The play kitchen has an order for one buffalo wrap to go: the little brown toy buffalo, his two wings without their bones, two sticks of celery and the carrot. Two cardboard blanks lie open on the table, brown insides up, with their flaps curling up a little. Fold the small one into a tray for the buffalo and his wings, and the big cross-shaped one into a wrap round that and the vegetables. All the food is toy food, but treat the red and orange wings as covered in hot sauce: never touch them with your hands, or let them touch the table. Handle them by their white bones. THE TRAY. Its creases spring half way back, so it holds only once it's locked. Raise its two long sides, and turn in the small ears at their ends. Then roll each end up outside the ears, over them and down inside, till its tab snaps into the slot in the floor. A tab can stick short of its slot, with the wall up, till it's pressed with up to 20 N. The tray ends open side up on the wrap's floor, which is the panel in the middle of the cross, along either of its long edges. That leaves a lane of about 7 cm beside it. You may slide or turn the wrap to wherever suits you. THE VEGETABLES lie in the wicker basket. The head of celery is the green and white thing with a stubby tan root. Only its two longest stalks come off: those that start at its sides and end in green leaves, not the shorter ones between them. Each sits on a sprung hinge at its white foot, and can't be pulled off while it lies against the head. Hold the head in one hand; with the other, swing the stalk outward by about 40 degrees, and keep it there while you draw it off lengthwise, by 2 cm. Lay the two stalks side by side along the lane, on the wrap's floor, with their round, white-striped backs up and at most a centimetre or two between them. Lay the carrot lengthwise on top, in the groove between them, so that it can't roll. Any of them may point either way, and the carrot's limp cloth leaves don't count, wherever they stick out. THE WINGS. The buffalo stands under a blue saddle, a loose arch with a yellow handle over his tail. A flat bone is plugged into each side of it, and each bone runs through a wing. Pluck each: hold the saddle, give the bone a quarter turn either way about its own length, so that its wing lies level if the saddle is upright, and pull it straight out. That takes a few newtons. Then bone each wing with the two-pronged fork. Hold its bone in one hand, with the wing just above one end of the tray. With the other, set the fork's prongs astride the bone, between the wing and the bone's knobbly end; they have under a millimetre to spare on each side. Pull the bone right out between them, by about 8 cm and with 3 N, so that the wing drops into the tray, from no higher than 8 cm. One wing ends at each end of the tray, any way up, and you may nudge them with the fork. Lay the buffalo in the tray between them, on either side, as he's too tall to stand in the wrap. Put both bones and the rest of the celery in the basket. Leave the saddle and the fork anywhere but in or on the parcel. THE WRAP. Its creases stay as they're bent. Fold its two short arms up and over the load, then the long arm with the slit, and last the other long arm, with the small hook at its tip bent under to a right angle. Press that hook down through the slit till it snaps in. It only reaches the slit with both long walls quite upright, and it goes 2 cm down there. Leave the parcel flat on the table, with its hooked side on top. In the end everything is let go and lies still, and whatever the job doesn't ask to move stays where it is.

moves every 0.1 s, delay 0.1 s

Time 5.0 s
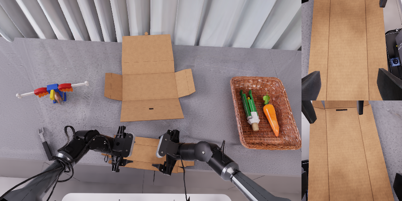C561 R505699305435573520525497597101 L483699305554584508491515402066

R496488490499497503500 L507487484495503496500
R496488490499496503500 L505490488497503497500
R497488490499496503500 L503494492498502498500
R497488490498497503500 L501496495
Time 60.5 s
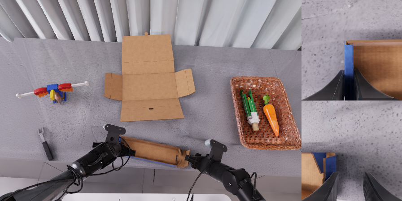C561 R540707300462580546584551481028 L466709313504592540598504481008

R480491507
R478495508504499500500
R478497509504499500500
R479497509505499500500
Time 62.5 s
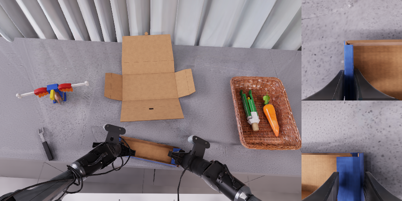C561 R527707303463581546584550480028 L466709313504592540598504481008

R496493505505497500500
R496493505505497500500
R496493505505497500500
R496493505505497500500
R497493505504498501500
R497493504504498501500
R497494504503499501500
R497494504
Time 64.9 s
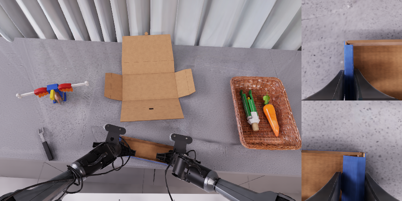C561 R526711303503593538598504481021 L466709313504591540598504481008

R518500501501501492481
R515498502502501494486
R513498502502501495493
R513498502501501495493
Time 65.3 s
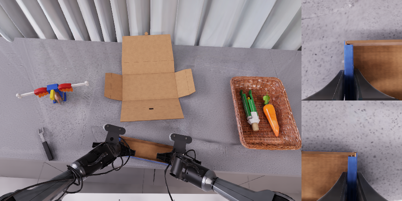C561 R527711303507592537598501481008 L466709313503592540598505482008

R513498501501501495493
R513498501502501495493
R512498501502501495493
R513498502501501495493
R513498501501501495493
R513498501502501495493
R513498501502501495493
R513498501501501495493
R512497503502501495493 L501498501501501499516
R511495504503501496493 L502496503502501498516
R512495503503501496493 L501481503502500499512
R513496502502501495493 L498468501
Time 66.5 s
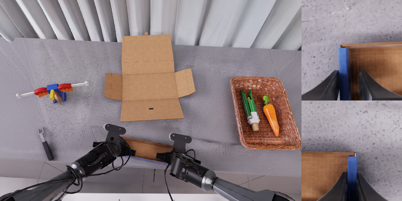C561 R527711304506592538598502481008 L467708314505591541598504480022

R514496501501501495493 L496458500
R514496501501501495493 L495469498
R514496501501502495493 L501477508501499499500
R513496500501502495493 L507480520502500498500
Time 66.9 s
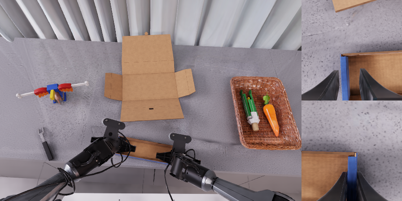C561 R527710304506592539598501482008 L468697315506590544598503479023

R513496500501502495493 L513477529504500496500
R522490501501502495493 L514479533504501497500
R531484501501503495493 L514480533504502497500
R538479500501503495493 L514480534504502497500
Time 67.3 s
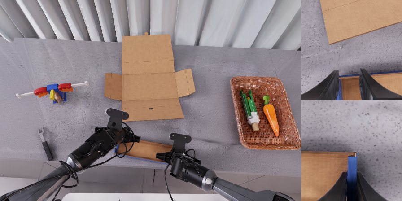C561 R527710304505592539599502483008 L473689323511587548597500477023

R547478502500502496493 L515482536504503497500
R554480504498500496493 L516484538505503497500
R557483505497499497493 L515485538505503497500
R556484504497498498493 L515487540505502497500
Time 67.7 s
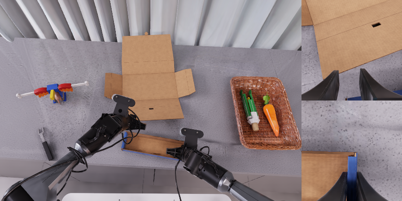C561 R537702307502591540599504484008 L479685335515585551596499473023

R554485502498498498493 L515489541505502497500
R551485501499498498493 L515490541505502497500
R549485500500498498493 L515491541505503497500
R548485500501498498493 L515491541504503497500
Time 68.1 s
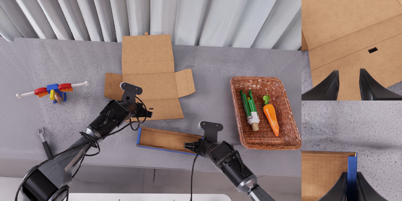C561 R551696311499591541599507488008 L485685347517583552595500469023

R545485500502498499493 L514491540504503497500
R543483502503498498493 L513490539504503497500
R541481503504497498493 L512490537504503497500
R539480504505497498493 L511489536504503497500
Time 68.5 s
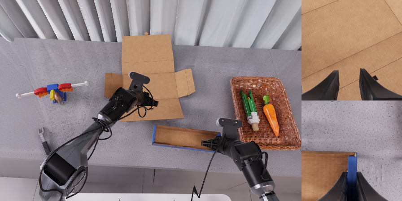C561 R565691313499589545599506491008 L491687360520582553593501464023

R538479504505496497493 L511493535504503497510
R536479504506495496493 L510496533504504497510
R532480504506495496493 L509497529503504497505
R521486502504496498493 L505492521503503496500
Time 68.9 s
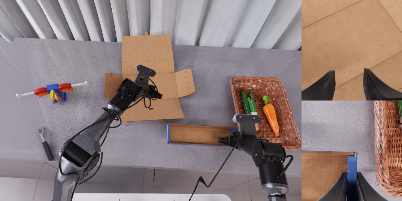C561 R579685316501586551600502496008 L496692372521582553591502459032

R509492500502498500493 L504490516503502496517
R501497498 L503489513503502496517
R498499497500501503493 L503488512503502496509
R497499497499501504493 L501486510503501496500
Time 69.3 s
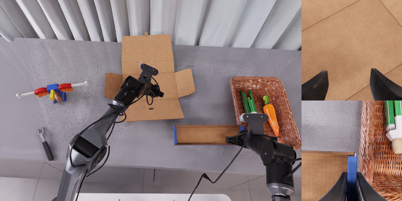C561 R583682317502584554600498500008 L499699377522583551590503456049

R497499497499501504493 L500483509503501496500
R497499497499501504493 L500480508504500495500
R497500497499502504493 L500478507504500495500
R497500497499502503493 L500478507504500495500
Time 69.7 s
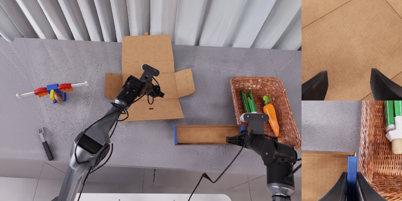C561 R584682317501584554600498500008 L499703379523584549589503454049

R496500497499502503493 L500477508504500495500
R496500498499502504493 L500476507504500495500
R497500497499502503493 L499474504504499495500
R497500497499501503493 L498472503504499495500
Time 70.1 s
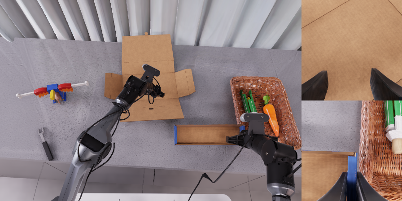C561 R584682317501584554600499500008 L500705381523584549588504453049

R497500498499501503493 L498470502504499495500
R497500497499501503493 L498470502504499495500
R497500497499501503493 L498470502504499494500
R496500498499501503493 L498470502504499494500
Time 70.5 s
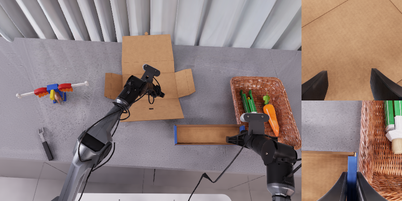C561 R584682317501584554600499500008 L500706381523584548588504452049

R496500497499501503493 L498470502504499495500
R496500497499501503493 L498470502504499495500
R497500497499501503493 L498470502504499495500
R497500497499501503493 L498470502504499495500
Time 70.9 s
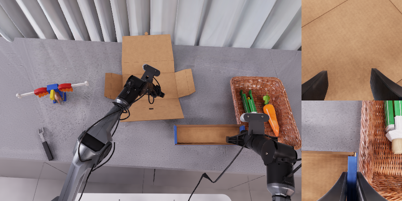C561 R584682317501584554600499500008 L500706381523585548588503452049

R497500497499501503493 L498470502504499495500
R496500497499501503493 L498470502504499494500
R496500497499501503493 L498470502505499494500
R496500498499501503493 L498470502505499495500
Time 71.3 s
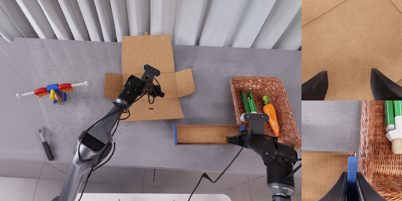C561 R584682317501584554600498500008 L500706381523585548588503452049

R497500497499501503493 L498469502505498495500
R497500497499502503493 L498467503505498494500
R497501497499501503493 L499467503505499494500
R497500497499501503493 L499467502505499494500
R497500497499501503493 L499467503505499494500
R496500497499501503493 L498467503505499494500
R496501497499501503493 L498467503505498494500
R496501497499501503493 L498467503505498494500
R497500497499502503493 L498467503505499494500
R497500497499502503493 L499467503505499494500
R497500497499502504493 L498467503505499495500
R497500497499501503493 L498467503505498494500
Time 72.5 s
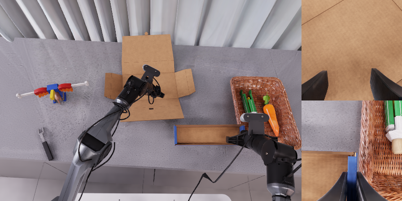C561 R584682317501584554600498500008 L500706381523585548588503452049

R497500497499501503493 L498468502505498494500
R496500497499501503493 L498469502505499495500
R496500497499501503493 L498469502505499495500
R496500498499501503493 L499468502505499494500
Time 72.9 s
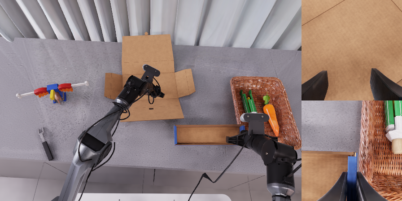C561 R584682317501584554600498500008 L500706381523585548588503452049

R497500497499501503493 L499468502505499494500
R497500497499502503493 L498468502505499495500
R497500497499501503493 L498468502505499494500
R497500497499501503493 L499468502505498494500
R497500497499502503493 L498468503505498494500
R496500497499501503493 L499467503505499494500
R496501497499501504493 L499467503505499494500
R497500497499502503493 L498467503505499495500
R497500497499501503493 L499467503505499494500
R497501497499502504493 L498467502505498494500
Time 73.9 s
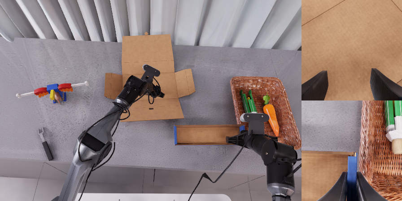C561 R584682317501584554600498500008 L500706381523585548588503452049

R497500497499502503493 L498469502505498495500
R497500497499502503493 L498469502505499495500
R496500497499502504493 L498469502504499495500
R497501497499501503493 L499469502504499494500
R497500497499501503493 L498469502505499494500
R497500497499502503493 L498469502505499495500
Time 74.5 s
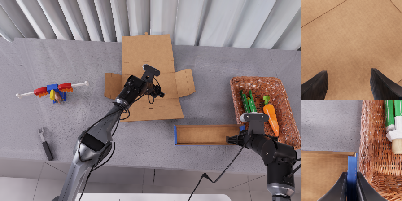C561 R584682317501584554600498500008 L500706381523585548588503452049

R496501497499501503493 L498469502505498495500
R496500497499501503493 L498468502505498494500
R497500497499502503493 L499467502505499494500
R497500497499502503493 L499467502505499494500
R497501497499502503493 L499467502505499494500
R497500497499501503493 L499467503505499494500
R497500497499501503493 L498467503505499494500
R497500497499502503493 L498467503505498494500
R497501497499501503493 L498467503505498494500
R497501497499501503493 L499467503505499494500
R497500497499501503493 L499467502505499494500
R496500497499501503493 L498467503505499494500
R497500498499501503493 L498467503505498494500
R497501497499501503493 L498467503505498494500
R496500497499501503493 L499467502505499494500
R496500497499501503493 L499467502505499494500
R497501497499502503493 L498467503505499495500
R497500497499502503493 L498467503505498494500
R497500497499502503493 L499467502505498494500
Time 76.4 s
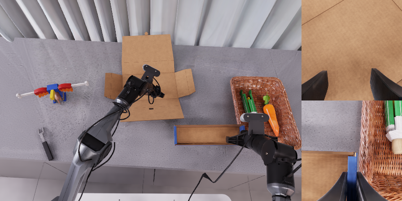C561 R584682317501584554600498500008 L500706381523585548588503452049

R497500497499502503493 L498468502505499495500
R497500497499501503493 L498468502505499495500
R497500497499501503493 L499468502505499494500
R497500497499501503493 L499468502505499494500
R497501497499501503493 L498468502505499495500
R497500497499501503493 L498468502505498495500
R496500497499501503493 L498468502505498494500
R497501497499501503493 L499468502505499494500
R496501497499501503493 L499468502505499494500
R496500497499501503493 L499467502505499494500
R497500497499501503493 L498467502505499495500
R497500497499502503493 L498467502505499495500
R496500497499501503493 L498467503505498494500
R497500497499501503493 L499467502505498494500
R497500497499502503493 L499467502505499494500
R497500497499501503493 L499467502505499494500
R497500497499501503493 L498467502505499495500
R497500497499502503493 L498467503505499494500
R496500497499502503493 L499467502505499494500
R497501497499502503493 L498467502505498494500
R497500497499501503493 L498467503505498494500
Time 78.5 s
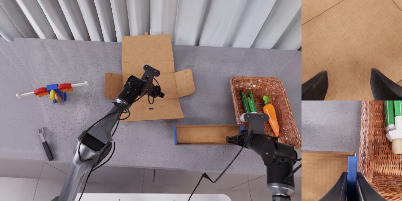C561 R584682317501584554600499500008 L500706381523585548588503452049

R497500497499501503493 L499467502505499494500
R497500497499501503493 L499467502505499495500
R497500497499501503493 L499471505507498493500
R497500497499501503493 L498475508508497492500
R496500497499501503493 L498478510509497490500
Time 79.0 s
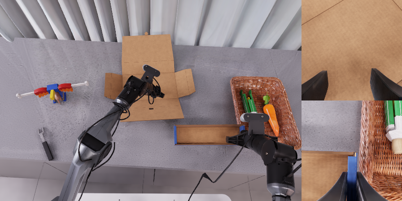C561 R584682317501584554600499500008 L500707381523585548588503452049

R497500497499501503493 L498477511509496489500
R497501497499501503493 L495485506505496492500
R496500497499501503493 L495491501501497495500
R496500497499501503493 L494498497498497497500
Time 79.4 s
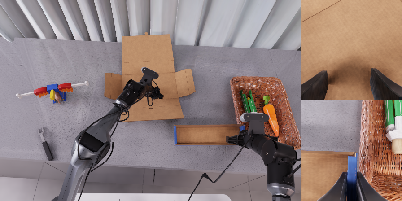C561 R584682317501584554600499500008 L500711382525582551588502453049

R497501497499501503493 L495498490497498498500
R497500497499501503493 L496498485497498498500
R496500497499501503493 L496499481496499498500
R496501497499501503493 L496500481495499499500
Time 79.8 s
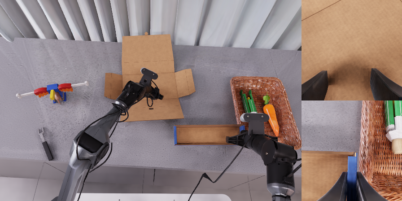C561 R584682317501584554600498500008 L499711382526582552589501454049

R496500497499501503493 L497500481496499499500
R497500497499502503493 L497500481496500499500
R497500497499502503493 L498500481496500499500
R497501497499502503493 L498500481496500500500
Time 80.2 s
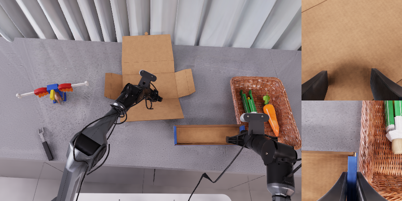C561 R584682317501584554600498500008 L498711379526582551589500455049

R497501497499501503493 L499500480496500500500
R497500497499501503493 L499500483496500500500
R497500497499502503493 L500500486496500500500
R497500497499501503493 L500500488497500500500
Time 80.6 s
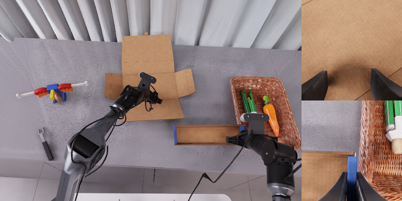C561 R584682317501584554600499500008 L498711376526582551589500454049

R497500497499501503493 L500500488497500500500
R497500497499501503493 L500500488497500500500
R496500497499501503493 L500500489496500500500
R497501497499501503493 L500500489496500500500
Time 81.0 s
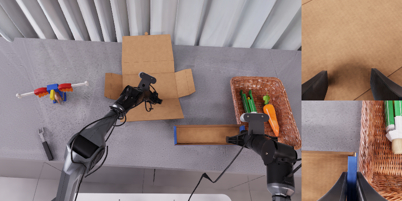C561 R584682317501584554600498500008 L498711376526582551589500455049

R497500497499501503493 L500500489496500500500
R497500497499501503493 L500500489496500500500
R496500497499502503493 L500500489496500500500
R496500497499502503493 L500500489496500500500
R497501497499502503493 L500500489496500500500
R497500497499501503493 L500500489496500500500
R497500497499501503493 L499500490497500500500
R497500497499501503493 L499500490
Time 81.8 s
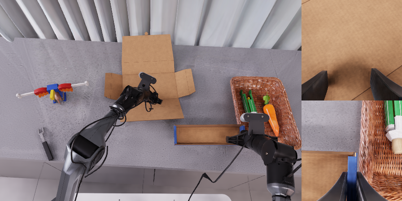C561 R584682317501584554600499500008 L498711376526582550589500454049

R497500497499501503493 L499500493
R496500497499501503493 L499500495
R496500497499501503493 L499500495
R496500497499501503493 L499500495
R497500497499501503493 L499500495
R497501497499501503493 L499500495
R497500498500501503493 L499499495
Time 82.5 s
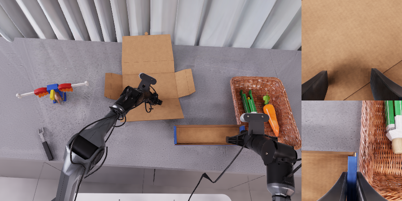C561 R583682317501584554600499500008 L498711374526583550589500454049

R497500498500501503493 L500500497
R497500498 L500500498
R498500498
R498500498
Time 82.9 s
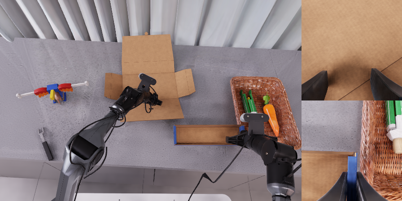C561 R583682317501584554600499500008 L498711374526583549589499454049

R498500498 L500481501502500498500
R498500498 L501462504504500497500
R498500498 L502445507507500496495
R498500498 L503430513511500494495
R498500498 L501431507518504497500
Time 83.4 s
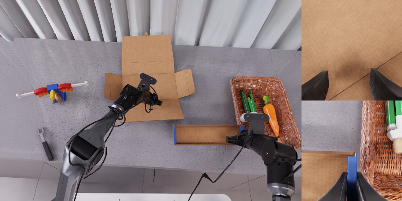C561 R583682317500584554600500500008 L498708372525585546589499454046

R498500498 L496439497522508501500
L494450490524511504500
L494456490525513505500
L494456491526513505500
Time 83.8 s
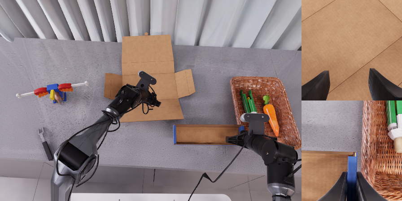C561 R583682316500584554600501499008 L496697367526580554584509446045

L495456491526514505500
L496456491527514504500
L497456491527515504500
L498457490527515503500
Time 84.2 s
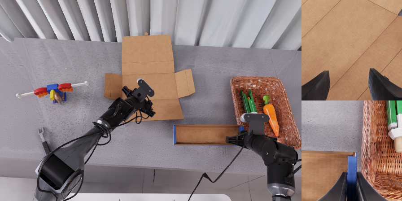C561 R583682316499585553600501499008 L493691360529572563572527436045

L498458489526515502500
L499460488526515502500
L499462487525516502500
L500467486525516503500
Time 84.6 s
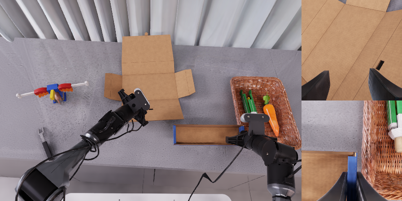C561 R583682316499584554600501499008 L490686353535562570559544432045

L500470485525517503500
L499477483523516502500
L499481481523517504500
L499487479522517504500
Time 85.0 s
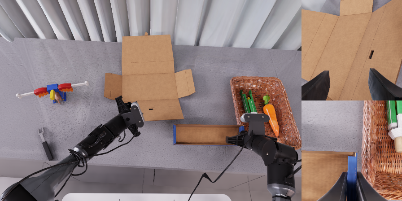C561 R583682316499584554600501499008 L487684343543553573541560431045

L499491478522518505500
L499495480521518505500
L501497484518516504500
L504495490515513501500
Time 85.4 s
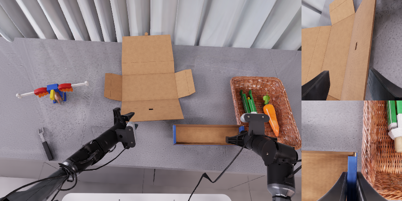C561 R583682316499584554600501499008 L484687333552547572520575437045

L507496498512510499500
L509497504510509498500
L509497507508507498500
L509498509506506498500
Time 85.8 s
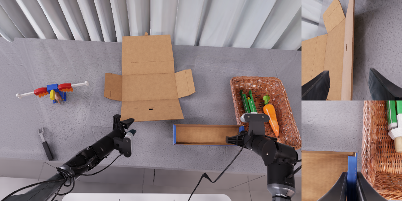C561 R583682316499584554600501499008 L484691329557544570509581442045

L509499509505505497500
L509498509505505497500
L509498509505505496500
L508497509504504496500
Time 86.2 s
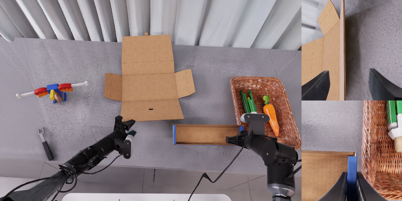C561 R583682316499584554600501499008 L484694329559544568502583444045

L508496509504504496500
L508493509503503495500
L508491509503502494500
L507490509503501493500
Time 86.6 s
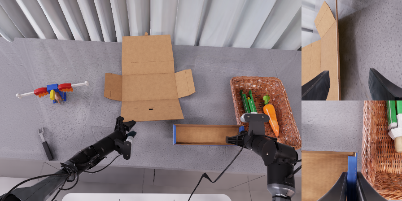C561 R583682316499584554600501499008 L484696329560545566498583445045

L507489509502501493500
L507489509502500493500
L507489509502500493500
L507489509502500493500
